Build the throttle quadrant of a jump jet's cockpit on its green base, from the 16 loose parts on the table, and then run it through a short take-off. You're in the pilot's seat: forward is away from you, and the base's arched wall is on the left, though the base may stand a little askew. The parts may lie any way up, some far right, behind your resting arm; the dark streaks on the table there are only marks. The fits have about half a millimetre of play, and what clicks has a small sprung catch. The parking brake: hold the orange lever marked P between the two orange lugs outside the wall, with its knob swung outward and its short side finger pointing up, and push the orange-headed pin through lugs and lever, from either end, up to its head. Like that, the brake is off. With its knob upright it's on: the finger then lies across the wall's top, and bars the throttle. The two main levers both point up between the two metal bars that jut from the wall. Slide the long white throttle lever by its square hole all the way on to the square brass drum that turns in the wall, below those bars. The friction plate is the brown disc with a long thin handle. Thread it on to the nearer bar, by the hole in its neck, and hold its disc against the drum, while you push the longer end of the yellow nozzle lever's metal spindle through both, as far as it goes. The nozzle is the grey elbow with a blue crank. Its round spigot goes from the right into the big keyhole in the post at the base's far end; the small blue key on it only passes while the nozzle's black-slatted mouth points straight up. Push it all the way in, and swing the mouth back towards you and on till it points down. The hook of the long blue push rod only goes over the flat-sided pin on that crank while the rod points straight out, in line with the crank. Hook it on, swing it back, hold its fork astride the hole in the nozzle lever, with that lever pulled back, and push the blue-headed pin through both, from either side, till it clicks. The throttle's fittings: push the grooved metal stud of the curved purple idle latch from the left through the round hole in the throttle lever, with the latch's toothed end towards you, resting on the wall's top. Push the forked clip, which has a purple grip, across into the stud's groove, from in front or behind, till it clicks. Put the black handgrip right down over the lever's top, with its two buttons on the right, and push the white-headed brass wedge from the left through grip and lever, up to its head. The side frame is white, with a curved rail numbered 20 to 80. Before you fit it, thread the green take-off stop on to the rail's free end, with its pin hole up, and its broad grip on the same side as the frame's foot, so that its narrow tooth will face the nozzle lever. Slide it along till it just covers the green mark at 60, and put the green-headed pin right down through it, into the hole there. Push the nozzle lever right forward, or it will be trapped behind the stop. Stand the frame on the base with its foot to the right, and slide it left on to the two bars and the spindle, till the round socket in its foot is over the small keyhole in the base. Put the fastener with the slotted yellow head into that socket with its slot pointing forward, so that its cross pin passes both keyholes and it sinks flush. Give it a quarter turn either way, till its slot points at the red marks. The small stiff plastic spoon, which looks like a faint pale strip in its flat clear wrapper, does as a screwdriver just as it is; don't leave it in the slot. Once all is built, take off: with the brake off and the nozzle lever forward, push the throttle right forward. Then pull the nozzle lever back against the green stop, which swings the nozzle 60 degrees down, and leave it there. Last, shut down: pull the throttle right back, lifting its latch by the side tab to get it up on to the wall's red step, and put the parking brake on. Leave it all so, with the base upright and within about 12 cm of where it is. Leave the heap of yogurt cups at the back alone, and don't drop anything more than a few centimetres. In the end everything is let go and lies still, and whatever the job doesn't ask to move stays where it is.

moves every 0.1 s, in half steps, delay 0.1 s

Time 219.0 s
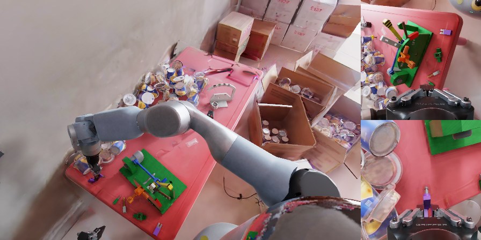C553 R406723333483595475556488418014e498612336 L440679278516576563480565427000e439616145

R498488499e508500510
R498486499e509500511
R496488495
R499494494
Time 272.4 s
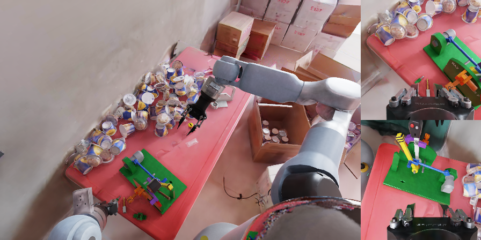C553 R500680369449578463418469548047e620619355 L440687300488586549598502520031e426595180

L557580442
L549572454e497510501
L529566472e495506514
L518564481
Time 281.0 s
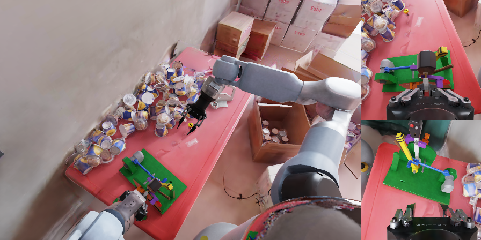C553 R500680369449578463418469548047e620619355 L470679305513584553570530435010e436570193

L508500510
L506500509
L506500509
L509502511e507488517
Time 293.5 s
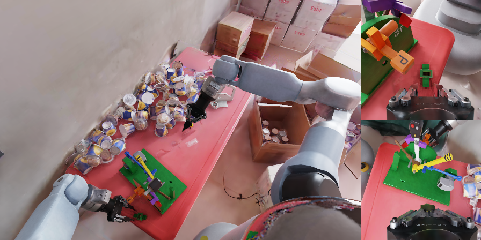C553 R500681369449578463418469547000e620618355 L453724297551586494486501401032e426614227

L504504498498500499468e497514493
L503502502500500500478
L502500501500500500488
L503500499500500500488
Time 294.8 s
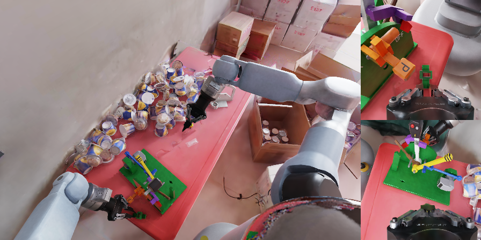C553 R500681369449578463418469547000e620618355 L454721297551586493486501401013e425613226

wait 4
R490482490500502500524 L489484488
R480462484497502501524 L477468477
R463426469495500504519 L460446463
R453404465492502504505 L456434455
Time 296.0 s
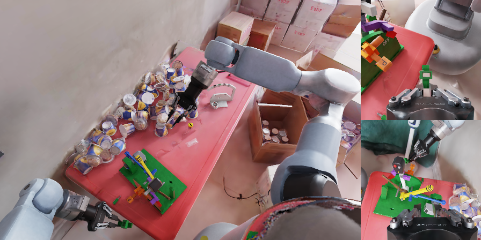C553 R484649357444571457421471554023e612612360 L444703287555584496490503401013e423604212

R449404465488504506500 L505420542523472474490
R454420468488504506500 L515418559525468471490e495498451
R462454474489504505500 L525416573527464468490e496506453
R466480479492504504500 L531414578527462465490
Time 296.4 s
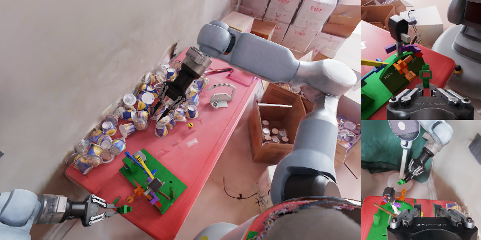C553 R475633350440564452423472558023e607607362 L447685298568568525516520403013e422605202

R484510489 L538414585528462463490
R496530492e501494498 L543418588528464463490
R499524497e501494498 L547418591527466465490
R501508498 L547416591526466467490
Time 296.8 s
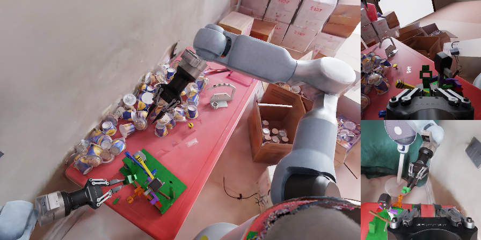C553 R472636349439563451424473560023e606606362 L454667317571541557549530418013e421609195

L549416587523470470490e497542486
L550420583521474470490e497544498
L542428573517480475490
L537440559514484483490
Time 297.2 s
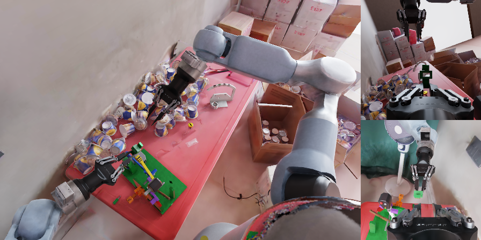C553 R472636348439563451424473560023e606605362 L462651334563517576570529435014e421615193

L526454543510490490490
L522470528506494492490
L509486516
L505498503
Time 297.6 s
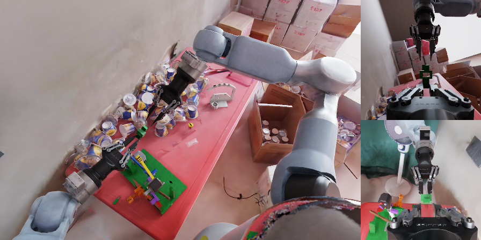C553 R472636348439563451424473560023e607605362 L466644341559509580576528441014e421616196

hold
hold
R498502499
R495504497
R493506495
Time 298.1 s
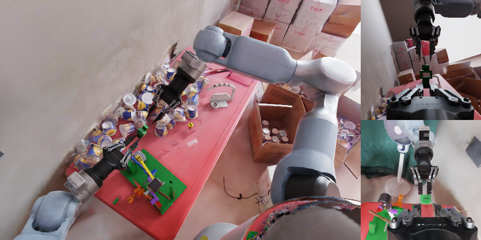C553 R472635348439563452425473560023e606605362 L466644341559509580576528441014e421616196

R496508495498498499500
R496508495
R495510497
R493510495
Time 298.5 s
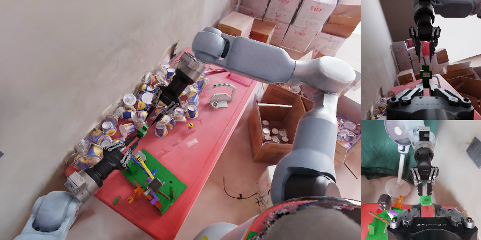C553 R471636348439562451424473560023e606605362 L466644341559509580576528441014e421616196

R496508495
R497508493
R495508494
R495510494
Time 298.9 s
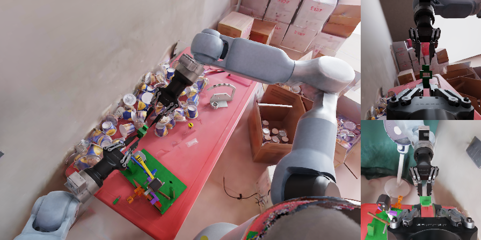C553 R470637347439562451424473560023e605605363 L466644341559509580576528441014e421616196

R496508495
R496508495
R495508494
R495508494
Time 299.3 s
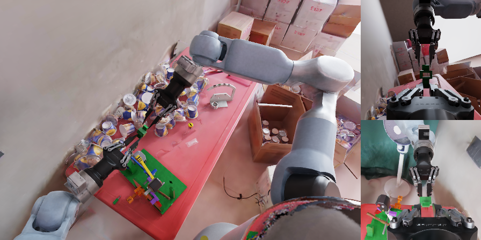C553 R469638346439562451424473560023e605604363 L466644341559509580576528441014e421616196

R496506495501498498477
R498506496500498500477
R499504497500500500486
R501504498500500500486
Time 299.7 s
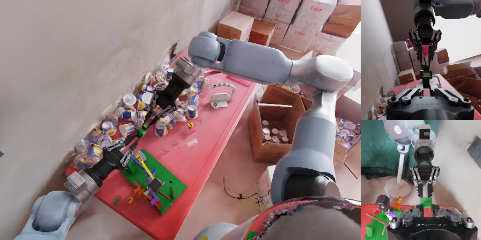C553 R469639346439562451424473559015e604604363 L466644341559509580576528441014e421616196

R501502498500500500486
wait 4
L500500500500500500514
L500500500500500500511
L500500500500500500508
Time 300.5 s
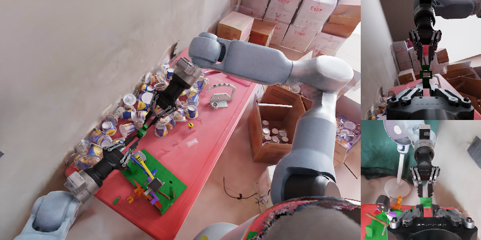C553 R469639345439562451424473559015e605604363 L466644341559509580576528441022e421616196

hold
hold
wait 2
L489498485
L474498470
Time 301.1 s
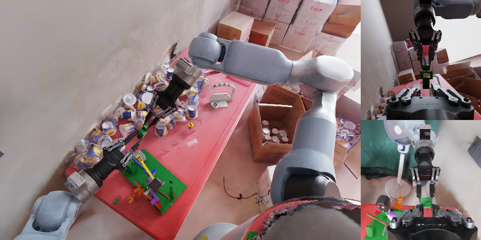C553 R469639345439562451424473559015e605604363 L466644340559509580576528441023e421616194

L471498465
L476498468
L488500482
L496500492
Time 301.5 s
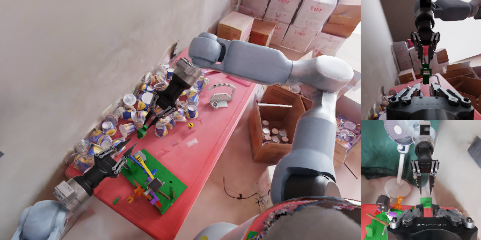C553 R469639345439562451424473559015e605604363 L460643334559509581576528442023e421616190

L501502498
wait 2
R493500495482504497490
R490498490465508495490
R486502493450512492490
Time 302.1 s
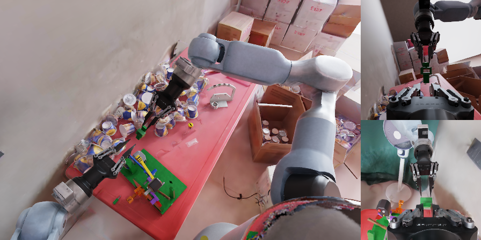C553 R468638344439556445425482564015e604605363 L461643334559509580576528441023e421616189

R484500491441516491490
R486504495438516488490
R487504494436514490490
R486508495438514491490
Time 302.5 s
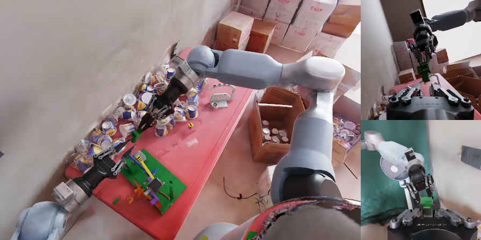C553 R465637341435531431432518572015e602607364 L461643334559509580576528441023e421615189

R487510494439514489490
R490512493444514490490 L489482488
R493514493448512491490 L481464475
R497526493467506494490 L486458478501498503495
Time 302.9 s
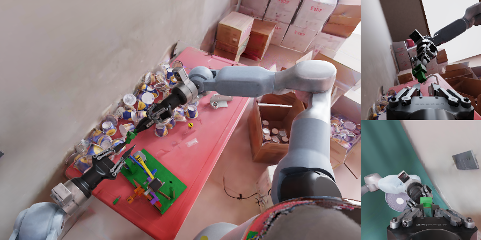C553 R462637340429505430441551563015e601609365 L459641332559509580576528441023e421614187

R499540497485502497490 L504462488502496504495
R499536497 L538468505505488513500
R499536497 L566474517507480522500
R501520498 L584476512514478529500
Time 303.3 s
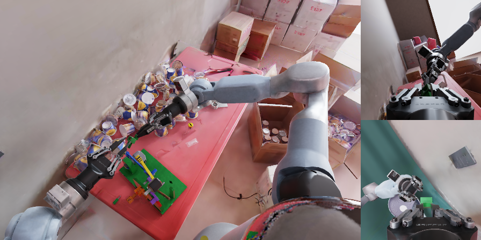C553 R462645340428501431443555561015e599611366 L463634333549512586579537450019e422611182

R501506498 L575482508520474534500e504500488
L550498498533476533500e500530490
L533508491543480532500
L492540480542486520500
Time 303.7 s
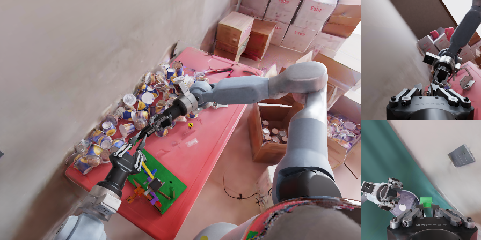C553 R462646339428501431443556560015e599611366 L472633335529499596572566479019e423614181

L469554471542494510500
L433570470530494502500
L422572473521496498500
L432554479512496496500
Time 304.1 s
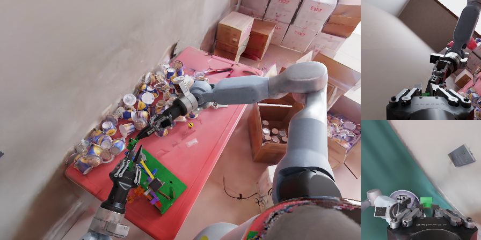C553 R462646339428501431443556560015e599611366 L464643328528475593569572498019e423626179

L449544486505496496500e509540487
L476518493e507526490
L487508498
hold
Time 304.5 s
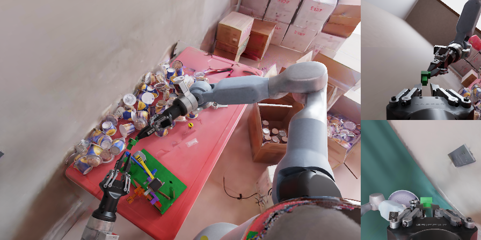C553 R462646339428501431443556560015e599611366 L458649326526473593570571501019e424632178

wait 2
L501496506499502502500
L503494509
L502492508
L502496508
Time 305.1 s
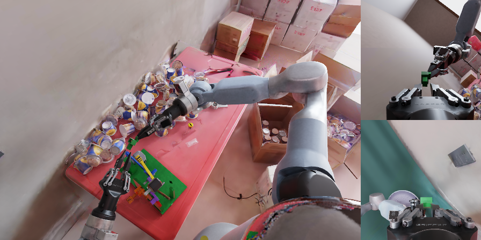C553 R462646339428501431443555560015e599611366 L458648327527474592570572500019e424632179

L501496513
L502496511
L502496511
L503496514
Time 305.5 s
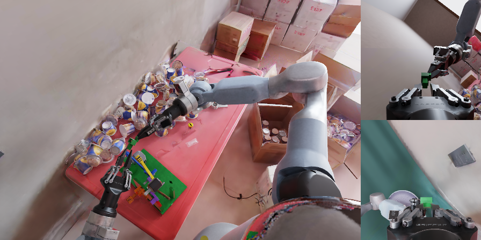C553 R462646339428501431443555560015e599611366 L459648329527474593570572500019e424632180

L502494511e502512501
L499496504499498502481e503512495
L497500501499498502481
L500500500500500500490
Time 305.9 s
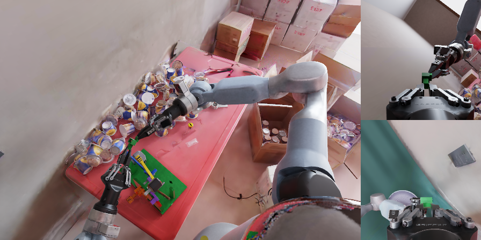C553 R462646339428501431443555560015e599611366 L459647331527474593569572500011e424633181

L500500500500500500490
L500500500500500500490
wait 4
R499500502500500500514
R499500502500500500511
R500500500500500500509
hold
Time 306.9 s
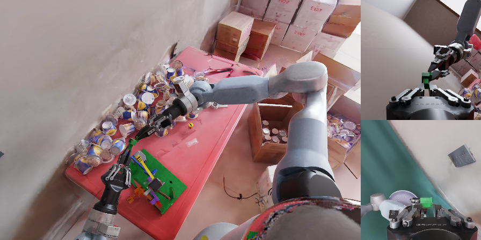C553 R462646339428501431443555560025e599611366 L459647331527474593569572500011e424633180

hold
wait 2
R514502512
R528502527
R532502534
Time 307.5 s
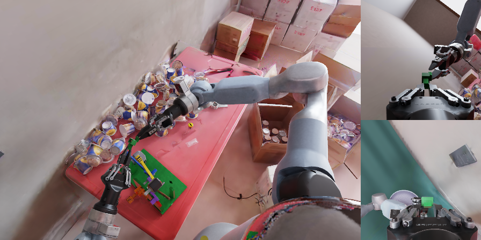C553 R465646341429501430442555560025e600611366 L459647331527474593569572500011e424633180

R529502532
R516502519
R506504509
hold
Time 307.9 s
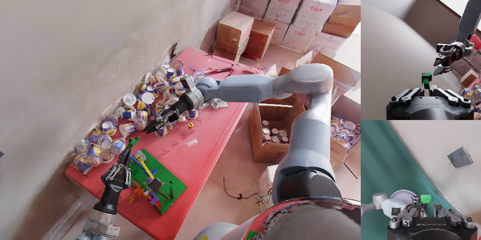C553 R468646345428501431442555560025e603612365 L459647331527474593569572500011e424633180

hold
hold
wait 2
R506510519506500492500
R513520538512500486500
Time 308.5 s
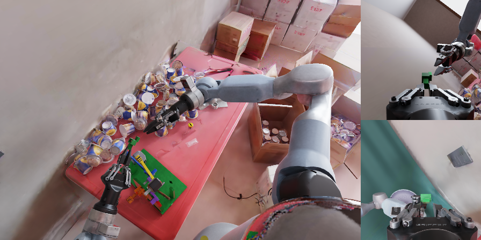C553 R469648346429504430444556561025e603611364 L459647331527474593569572500011e424633180

R526526571522502479500
R538534592530502467500
R551530613537504460500
R559528619541504458500
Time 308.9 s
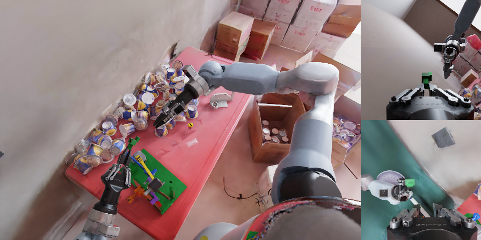C553 R478657362434536434457554572025e604609364 L459647331527474593569572500011e424633180

R563524619544506458500
R566524616544504455500
R570520609542502456500e474440502
R573522609541502458500e470428498
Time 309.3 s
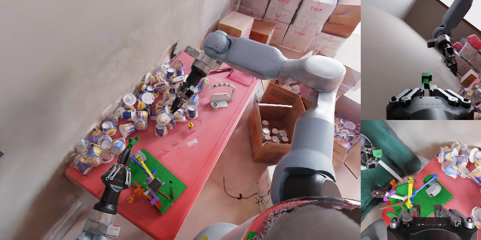C553 R494664387452574453475540588025e602603364 L459647331527474593569572500011e424633180

R580524609538504459500
R581526607538504459500
R584526604535502461500
R584526600532502464500e462438491
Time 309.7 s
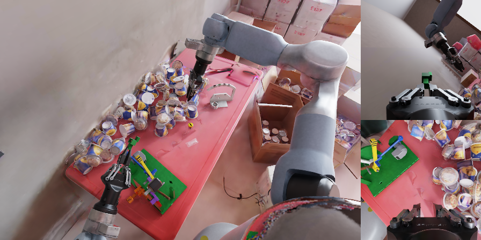C553 R512670410477595478486520597025e596591363 L459647331527474593569572500011e424633180

R587530599530502467500e464442489
R594530599527502468500
R590530592522502476500
R584530583515500481500
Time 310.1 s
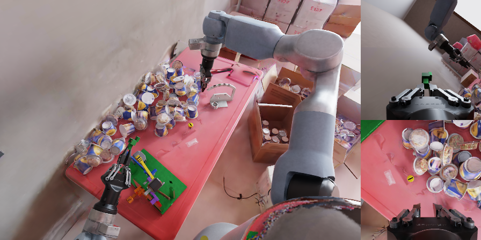C553 R530676430498600497489503599025e590585362 L459647331527474593569572500011e424633180

R587534582507500490500e473500508
R593538587e469512513
R601536589
R597538582
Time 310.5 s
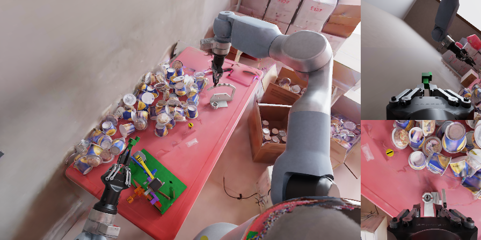C553 R548683446502600500488501599025e585588365 L459647331527474593569572500011e424633180

R581534566
R567530551
R539526532
R520526516
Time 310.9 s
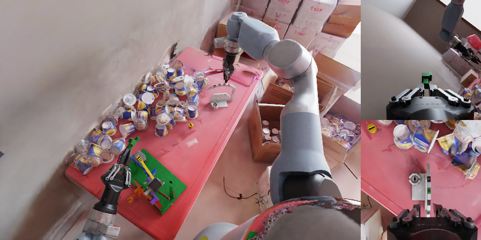C553 R562689457503600500489501599025e581595368 L459647331527474593569572500011e424633180

R505514506
R499504502
R496500502
R497502501
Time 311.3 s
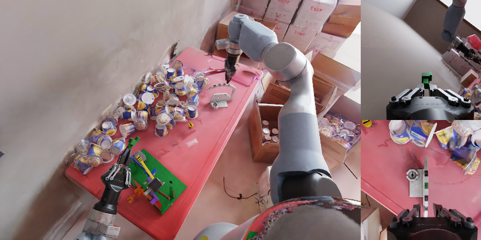C553 R563691457503600500489501599025e581598369 L459647331527474593569572500011e424633180

R496502499
R496502499
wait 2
R497504501
R497508501
R498510499
R499512497
R498512499
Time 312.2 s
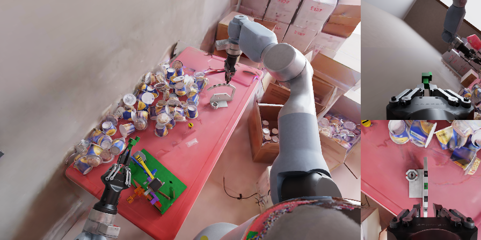C553 R563692457503600500489500599025e580598369 L459647331527474593569572500011e424633180

R498512499
R498512499
R497510501
R497510498e486500503
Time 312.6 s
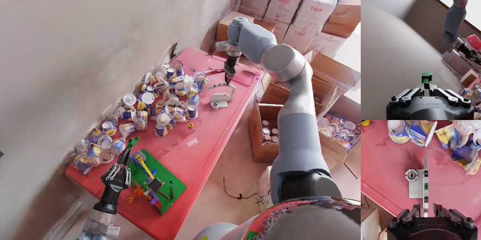C553 R563694457503600500489500599025e580599369 L459647331527474593569572500011e424633180

R497510501e486500503
R502508501
R497510501
R496510499
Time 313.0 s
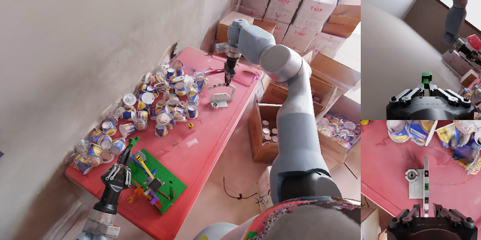C553 R563696457503600500490500599025e579599369 L459647331527474593569572500011e424633180

R496510499
R496512499
R496510499
R496504499499500502475
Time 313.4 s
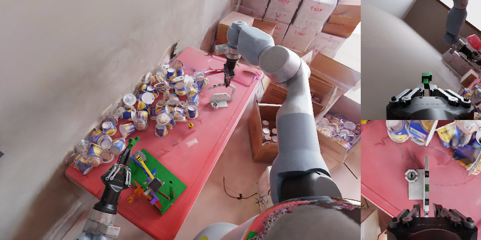C553 R563698457503600500490500599025e579600369 L459647331527474593569572500011e424633180

R496500499499500502475
R499500502500500500484
R497500501500500500493
R496500499500500500493
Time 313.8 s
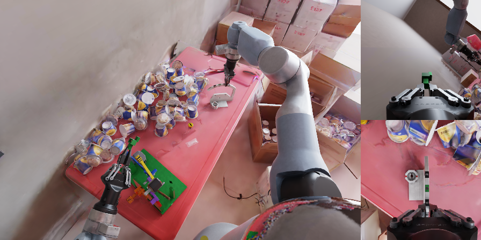C553 R563698457502600499490501600008e579600370 L459647331527474593569572500011e424633180

R496500499500498500493
R497496501
R496492499
R497488501
R496488499
R497490501
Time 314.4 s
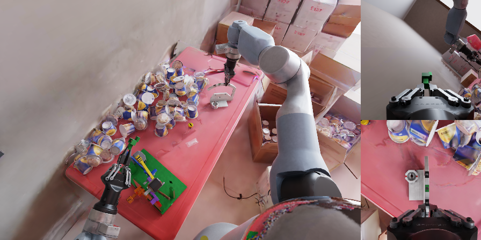C553 R563697457502600499489501599008e579599369 L459647331527474593569572500011e424633180

R494488501e488490499
R497488501e487490498
R498488503
R498494503
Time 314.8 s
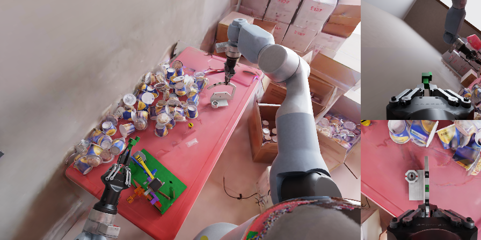C553 R563695457503600499490501599008e578598369 L459647331527474593569572500011e424633180

R494496501
R496496499
R496498499
hold
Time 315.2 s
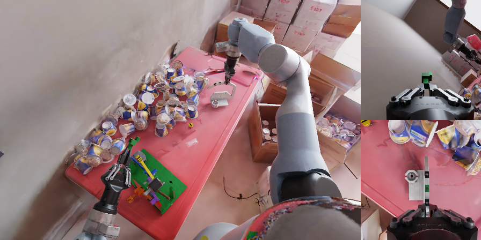C553 R562695457502600499489501599008e579597369 L459647331527474593569572500011e424633181

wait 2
R494486484497498505493 L503494524499500509490
R491472464492496512493 L504490547496498517490
R478468424485498514493 L520480572494498537490
R466472391481498516493 L536478586491496555490
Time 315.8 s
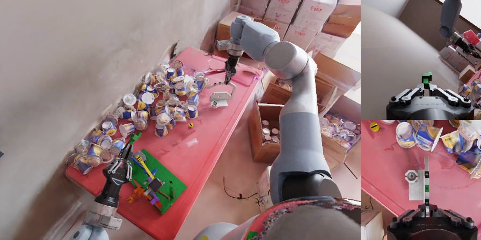C553 R562690450497600494489505599008e585593366 L461647339529482594558581498011e422630188

R450478365479500517493 L554482576490496566490
R447484356476504513493 L564494562489496572490e493448563
R444490352476506510493e558464462 L576516541487496571490e499448560
R446494353478508507493e542458464 L583526528488496570490
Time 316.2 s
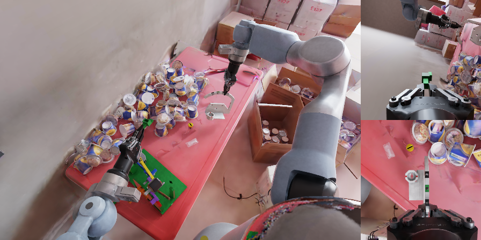C553 R552687422487597479492520598008e601586359 L471648353527506596511599491011e421619202

R455498354477510501493 L589552513487498571490
R452500355477512501493 L590570504487498571490
R452502362478514500493e509458472 L583590492487498561490
R454504366480514498493e495450475 L576598485488498552490
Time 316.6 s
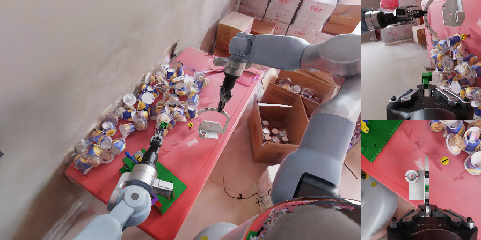C553 R542687394483592466503535594008e607580353 L487661356515525596462591482011e424609218

R464510373480516494493 L554590482491498538490e524506578
R464514373480516494493 L543574484495500525490e515530552
R465514386483514496493e469452486 L526568487495498518490
R471514397485514494493e453446487 L527566485494500515490
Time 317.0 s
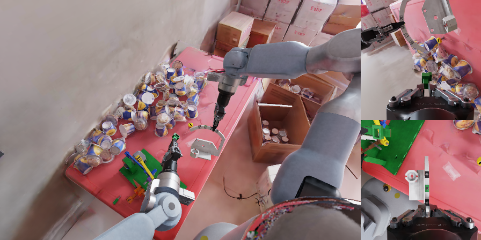C553 R533689370480588457516546587008e605573350 L496677353507532595442578478011e428613231

R484518425487510494493 L523572484495498511490
R490516444491506496493 L523580484495498511490
R492508473e461472497 L517570497497498508491e512594501
R497502486e449464494 L513556509498498503491e514574505
